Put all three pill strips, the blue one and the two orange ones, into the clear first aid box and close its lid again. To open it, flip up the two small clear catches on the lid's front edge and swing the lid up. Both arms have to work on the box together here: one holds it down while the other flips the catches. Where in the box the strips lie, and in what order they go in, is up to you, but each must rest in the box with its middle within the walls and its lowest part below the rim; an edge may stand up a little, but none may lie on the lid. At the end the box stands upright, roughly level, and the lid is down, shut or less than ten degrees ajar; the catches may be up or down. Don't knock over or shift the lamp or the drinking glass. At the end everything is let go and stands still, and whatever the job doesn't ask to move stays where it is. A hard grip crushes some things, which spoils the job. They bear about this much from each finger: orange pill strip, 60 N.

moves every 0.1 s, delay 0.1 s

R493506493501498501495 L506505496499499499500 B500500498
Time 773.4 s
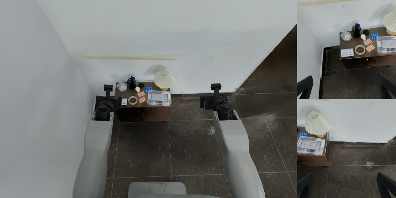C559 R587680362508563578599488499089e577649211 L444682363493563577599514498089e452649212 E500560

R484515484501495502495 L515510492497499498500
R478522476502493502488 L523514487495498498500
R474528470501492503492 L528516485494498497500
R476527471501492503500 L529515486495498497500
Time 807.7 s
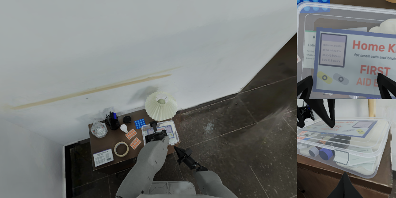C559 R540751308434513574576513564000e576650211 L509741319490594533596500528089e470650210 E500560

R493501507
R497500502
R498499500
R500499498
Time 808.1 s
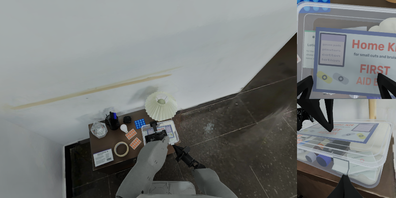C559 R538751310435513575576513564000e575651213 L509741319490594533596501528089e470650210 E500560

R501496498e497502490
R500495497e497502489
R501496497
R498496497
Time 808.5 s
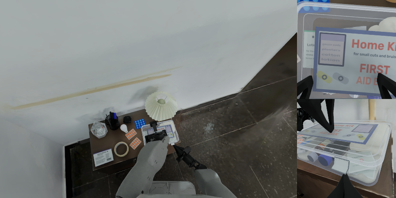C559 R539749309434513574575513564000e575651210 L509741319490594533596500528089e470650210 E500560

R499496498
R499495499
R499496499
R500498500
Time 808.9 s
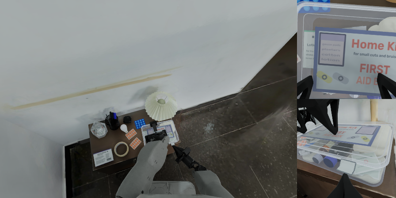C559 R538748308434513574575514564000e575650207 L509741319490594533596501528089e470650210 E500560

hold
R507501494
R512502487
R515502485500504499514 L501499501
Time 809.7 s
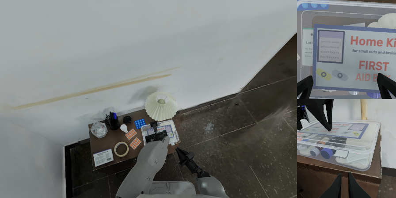C559 R545747303444515581583510555012e575650196 L510740318491595531596500527089e470650210 E500560

R487497497500513497512 L490485510501500500500
R490494499500518496512 L480480516500499500500
R489498494499515497518 L470484521498499500500e499502505
R491500492499512497512 L464490522496499500500e499502511
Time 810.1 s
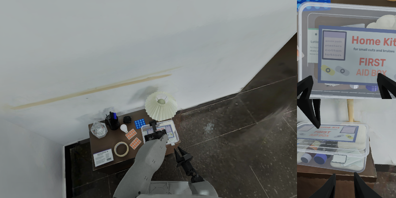C559 R542745303462518591592505538028e568648189 L507736318493596529596499527089e468650210 E500560

R495499496499511497507 L464492524495498499500
R498499499500507498500e497500493 L480493519497499499500
R496499500500505499508e500501496 L479495522497500499500
R496499501500505498508 L473498523494500499500
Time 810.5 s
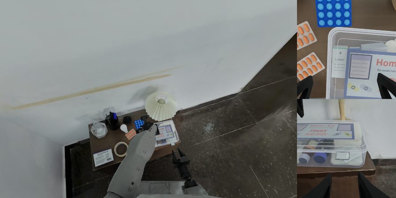C559 R540745300475520595597502526038e562647184 L496734325495597522596499528089e466650215 E500560

R502499502500508497505 L466499527493498499500
R497499505500505499500 L463499533493498499500
R490501506e502503504 L468500534492499498500
R489501507e507504506 L474501530492499498500
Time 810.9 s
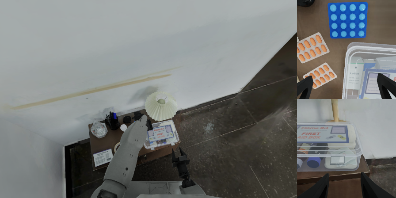C559 R541744302483521596598499518044e561647184 L486737331499600509596499529089e465650225 E500560

R496500507 L477508531495499499500e484492545
R508502505 L478517531497499500500
R508504501 L481512522
R503503499 L490509519
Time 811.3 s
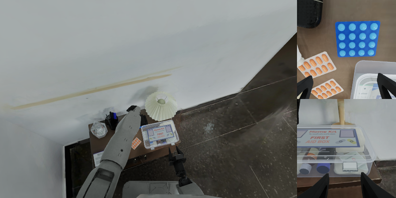C559 R537743304481520596598500519044e562647185 L479742340503600500595498530089e461647240 E500560

R502503499e509502501 L499515513e494494523
R502503499e510502501 L503516512e495493525
R502503500 L504508516
R503502502 L498500517
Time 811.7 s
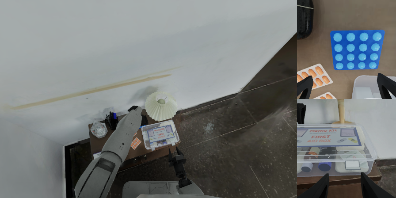C559 R538744303482521596598500519044e564648185 L481749341502600498595499530089e460644248 E500560

R499501501 L502499516
R498501500 L504502512
R499502499 L506504510
L505500510e498496512
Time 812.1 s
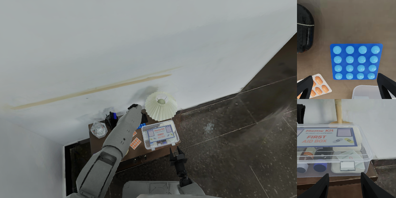C559 R539744304482521596598500518044e565648185 L480750345501600499595499531089e461642253 E500560

Re508502501 L504499510e497496512
Re508502501 L501499512
L497500515502500502500
R502501501 L501501513
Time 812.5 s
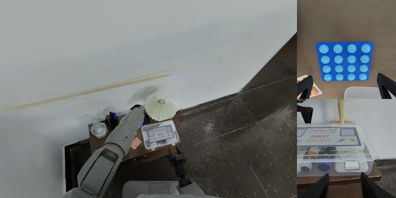C559 R538744303481521596598500519044e566648185 L484752345501600499595499530089e461641256 E500560

L502499510
R498501500 L503497510
R498501500 L501497508
L501496509
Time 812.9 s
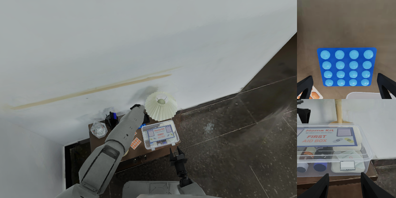C559 R539744304482521596598500518044e566648186 L483753346501600498595500530089e462640258 E500560

R501502500 L500496508
R501502500 L500496508
L500498506
L500499504
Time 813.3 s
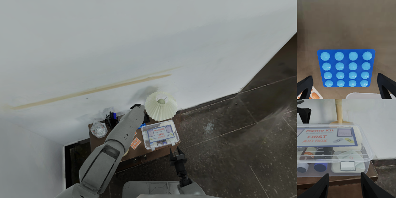C559 R539744304482521596598500518044e567648186 L483753347500600499595500530089e462640258 E500560

hold
hold
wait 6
R500502502 L500504501
R500502505 L500506502499499501500
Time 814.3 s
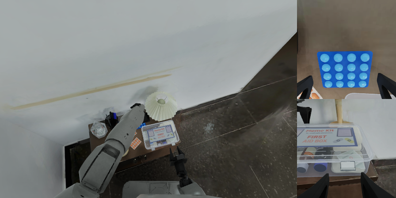C559 R539744304482521596598500518044e567648186 L483752348500600500595500530089e462639259 E500560

R500502507 L500507502
R499502508500499500500 L501505502
R499502507 L501504501
R498503507499498500500 L500504500
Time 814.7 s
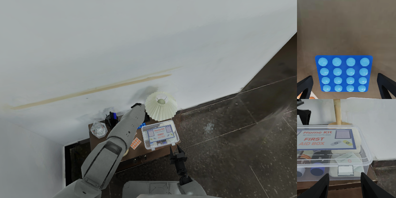C559 R539744307482520596598500518044e567648188 L484754349499600499595501531089e464638261 E500560

R498503506499498500496 L499504499
R499503506 L500503500e495500504
R500503506500498500500 L500503501e494500504
R500503506e506503507 L497503502
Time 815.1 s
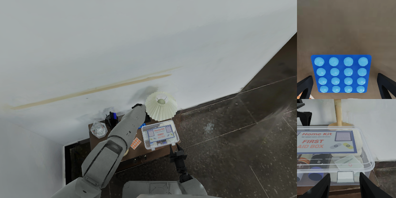C559 R539744309481521596598500520041e567649190 L485755348500600499595501530089e464638262 E500560

R500502504 L494502503
R502502502 L495503501
R502503500500500499476 L496503499500500500477
R501503500500500499476 L496503499500500500477
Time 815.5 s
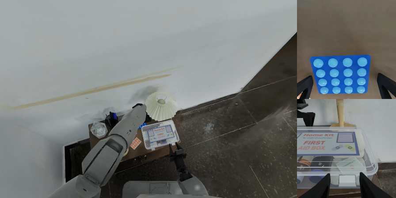C559 R538744310479521596598500522035e568649191 L485755349500600499595500530084e464637263 E500560

R501503499500500500488 L496503499500500500487
R501502499 L496502500500500501493
R500502499 L497502500500500501493
R499502499 L498502500500500500493
R500502500500499500506 L499502500
R500502499 L498502500
R500502499 L499502499
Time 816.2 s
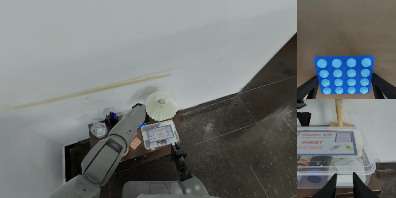C559 R538744310479520596598500521022e568649191 L485755349500600500595500530073e464637263 E500560

R500502500
hold
R500502499
R500502500
R500502500
R500502500
R500502500
R500502500
R500502500
R500502500
R500502499495500499500 L500499500
R500502499490500497500 L500496500
R500502498485501496500 L495490499
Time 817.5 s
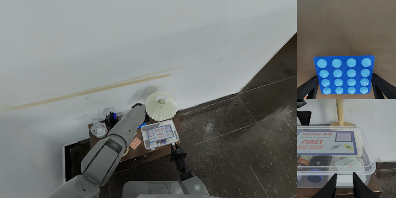C559 R538744311478524595597500522022e569649190 L484754349500600500595500530073e463638263 E500560

R501500496484501496500 L490487495
R500500496484500496500 L485486493
R501500497486500497500 L482486491
R501502497491500498500 L481482495e471507483
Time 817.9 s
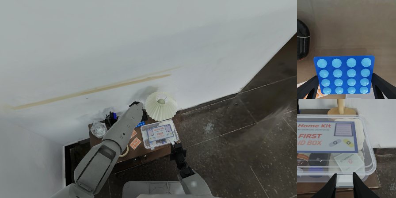C559 R538743311480545587597499522022e571648185 L480748349499600500595500530073e457640257 E500560

R501502497497501499500 L481477499501501500490e469505486
R500494498498501500500 L480479488507503501490
R500486498497501499500 L483481477513504502490
R500486498497500499500 L490491470511504501490e459509453
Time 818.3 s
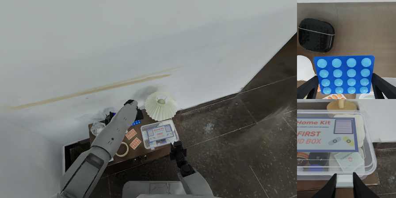C559 R538742311481551584597500522022e572647183 L474737348499600506596499529073e445642249 E500560

R500483502498500500500 L496501457509505501490e461507452
R500479505497501499500 L498500458510505501490
R499473507497501499500 L499495462511505502490
R499480506 L500499473506503501490
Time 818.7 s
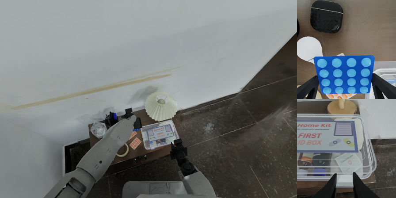C559 R538737310482557580597500523022e573646179 L472735334498598521597497522073e431645231 E500560

R499479508500500500500 L501499473506503500490
R499476511498500499500 L500495471510503501490
R499470514497501499500 L502492465512504501490
R496467520496501499500 L501501459511505502490
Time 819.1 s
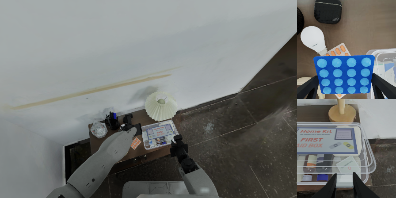C559 R537729313482561577597500523022e574646178 L473731326498594535598496517073e424644219 E500560

R495466523496501499500 L503503463512506502490e485495460
R496471522498501499500 L501501477510505501490e492497470
R495471527499501499500 L503500483511504500490
R494473529496501499500 L506501485513505501490
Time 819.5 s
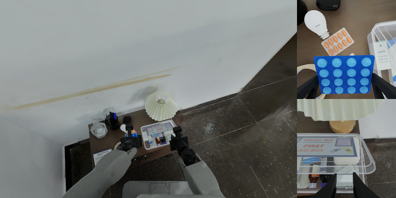C559 R536720318483567572597499523022e573646181 L474732313499587549599496509073e417641205 E500560

R495477526 L503500490511504502490
R495477527500501500500 L505503488511505501490
R496483523498501499500 L510502487514506501490
R498489515 L522504491513506502490
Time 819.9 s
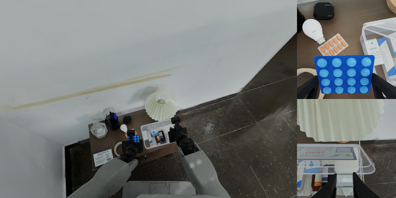C559 R534713326484571568597499524022e572648187 L477730311501576565600497502073e415640201 E500560

R499492511 L532508495509504501490
R500495505 L534506503508503500490
R500498502 L539501510507502499490e530514503
R500498502 L539500513506501499490e532514505
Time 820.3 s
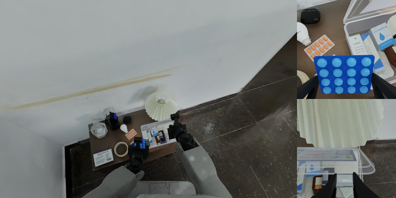C559 R534711329484572567597499524022e571649190 L486733308504567574600500495073e419642199 E500560

R501498502 L538502511505501499490
R501498502 L528502507503501499490
R500498502 L522505506502501500490
L519507507502500500490
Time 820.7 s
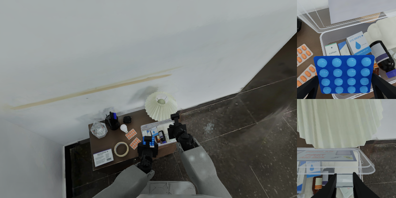C559 R534711329485572568597499523022e570649190 L499733311507563577600499492073e429645202 E500560

L517508508502500500490
L517506506502500499490
L515504504
L509505503
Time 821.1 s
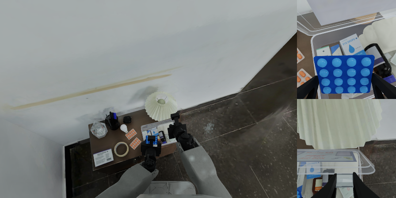C559 R534710330485572568597499522022e570649190 L504736313506561579600500492073e434647204 E500560

L505507503
L504508503
L506508503
L507507503
